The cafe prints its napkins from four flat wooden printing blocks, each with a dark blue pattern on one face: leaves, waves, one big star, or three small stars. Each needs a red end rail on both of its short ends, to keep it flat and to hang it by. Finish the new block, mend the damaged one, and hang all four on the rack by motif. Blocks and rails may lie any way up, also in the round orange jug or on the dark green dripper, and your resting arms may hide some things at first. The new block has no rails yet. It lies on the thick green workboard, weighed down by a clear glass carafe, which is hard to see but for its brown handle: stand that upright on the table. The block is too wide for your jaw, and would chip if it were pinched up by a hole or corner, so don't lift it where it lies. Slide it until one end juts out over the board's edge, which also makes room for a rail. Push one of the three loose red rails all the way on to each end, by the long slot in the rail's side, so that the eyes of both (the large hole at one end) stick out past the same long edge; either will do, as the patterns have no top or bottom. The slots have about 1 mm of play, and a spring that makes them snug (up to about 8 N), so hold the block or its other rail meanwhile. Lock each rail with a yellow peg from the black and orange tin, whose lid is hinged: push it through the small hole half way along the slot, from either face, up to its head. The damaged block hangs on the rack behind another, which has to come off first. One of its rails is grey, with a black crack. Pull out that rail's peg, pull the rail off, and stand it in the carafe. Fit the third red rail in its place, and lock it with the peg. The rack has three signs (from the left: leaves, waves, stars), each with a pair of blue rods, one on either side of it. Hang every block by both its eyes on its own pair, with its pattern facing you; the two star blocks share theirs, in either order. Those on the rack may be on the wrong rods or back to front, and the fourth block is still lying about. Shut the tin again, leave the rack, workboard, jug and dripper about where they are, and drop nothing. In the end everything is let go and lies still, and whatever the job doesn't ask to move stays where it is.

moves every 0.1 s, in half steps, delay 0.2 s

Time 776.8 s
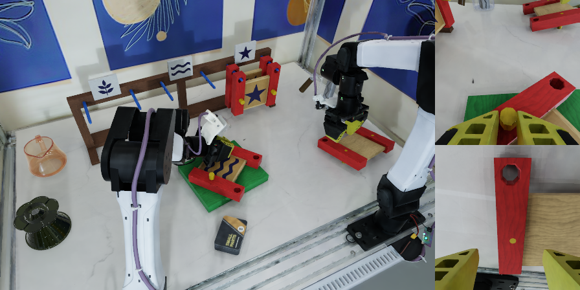C545 R592654413511598485582499557054 L514657407582539542546500411014

L497536492488498501500
L496540489486496503500
L496546489485496504500
L495550487482496505500
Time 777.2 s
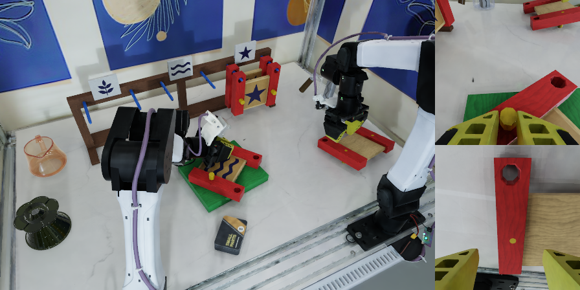C545 R592654413511598485582499557054 L514657407582539543546500411014

L493556486481494505500
L493558486481494505500
L493556486481494505500
L493556486479494504500
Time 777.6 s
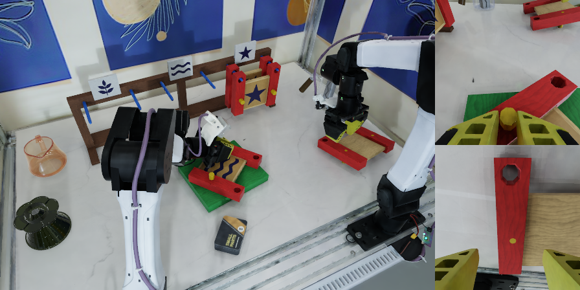C545 R592654413511598485582499557054 L514657407582539543546500411014

L493556486478496506500
L493556486478496506500
L493556486478496506500
L493556486479494504500
L493556486479494504500
L493556486478494506500
L496538489483498504500
L498518495489500500500
L501506498494500499518
L502496501496502498518
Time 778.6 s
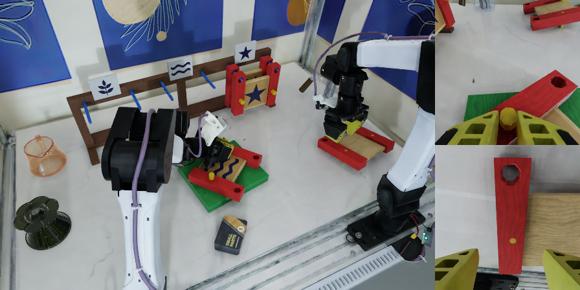C545 R592654413511598485582499557054 L514657407582538543546501411014

L504496502498502499511
L503494503
L503492503
L501492503
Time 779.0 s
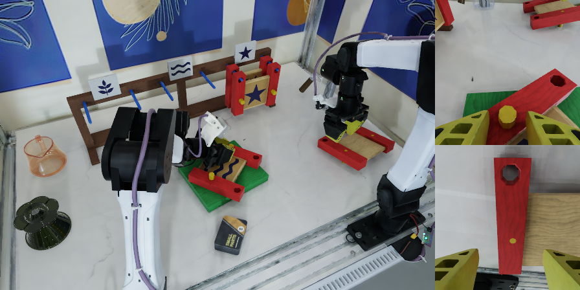C545 R592654413511598485582499557054 L514658406582539543546500411030

L503492503
L503492503
L502492505
L502492505
L502492505
L501494503
hold
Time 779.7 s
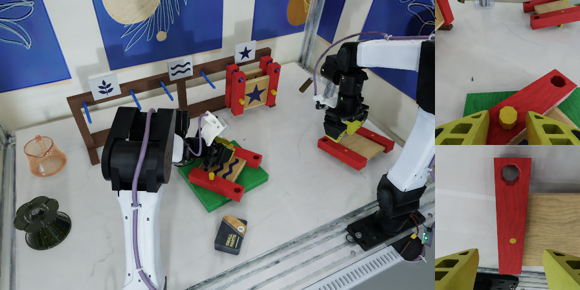C545 R592654413511598485582499557054 L514657407582539542546499411030

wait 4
L503480499
L503460499
L507444494501502507500
L509428489507502514500
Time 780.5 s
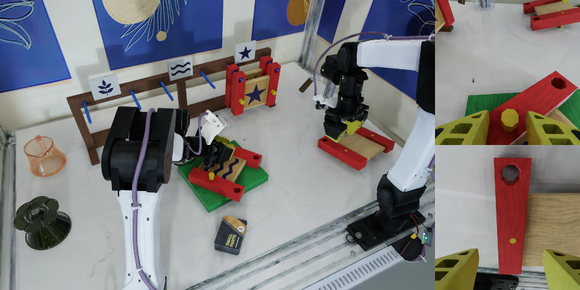C545 R592654413511598485582499557054 L514657407582539542546499411030

L515424480511504529514
L518432475516506542514
L510458472512506551520
L502484466508506556514
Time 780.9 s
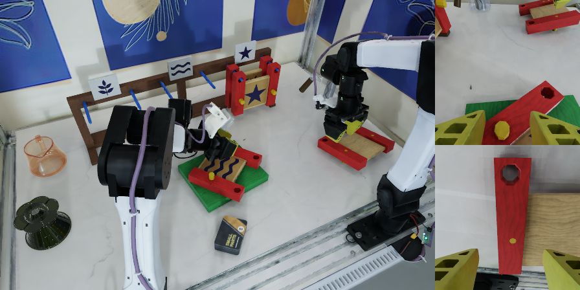C545 R592654413511598485582499557054 L516650406581544540544501410040

L490500463505508559507
L485504460502510560500
L483500460502512560500
L482496457502514560500
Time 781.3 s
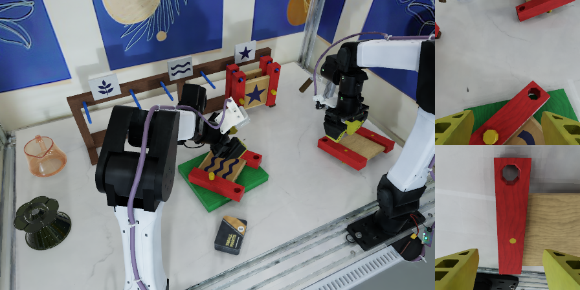C545 R592654413511598485582499557054 L520647402571560536536513408057

L478496455502516560500
L476496455502518560500
L473494453500520559500
L472496455500522559500
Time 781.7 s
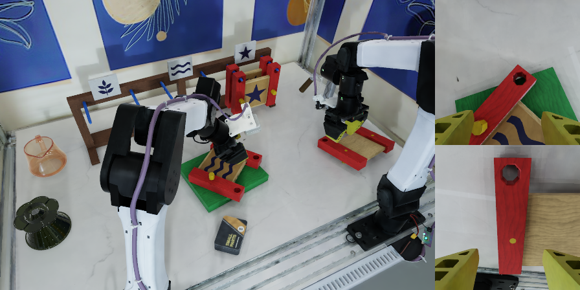C545 R592654413511598485582499557054 L520649397557577529523519405057

L470498454498524558500
L468504453497524557500
L464510452494526559500
L464516453491526560500
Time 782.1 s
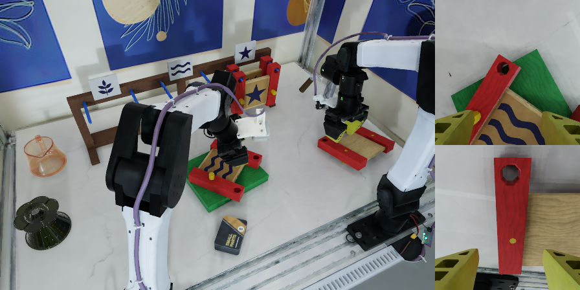C545 R592654414511598485582499557054 L520648392541588524507523403057

L462520453490526559500
L458524451489528561500
L455522448489528561500
L453518449489528561500
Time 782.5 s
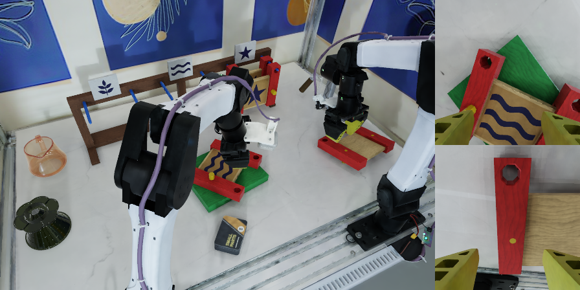C545 R592654414511598485582499557054 L520647387523595519488522403057

L452516451491528560500
L448514453491526555500
L450510459494520550500
L452510466494516543500
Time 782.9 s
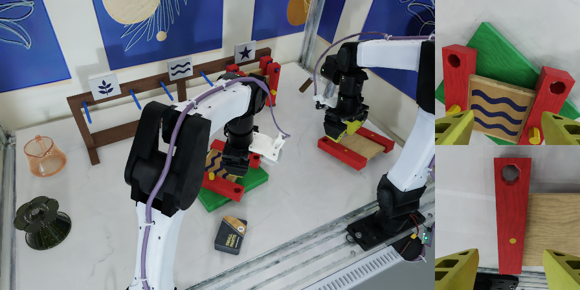C545 R592654414511598485582499557054 L518649381504599514471515406057

L455508469496514540500
L455510469495514537500
L455510467494514534500
L454512465494514534500
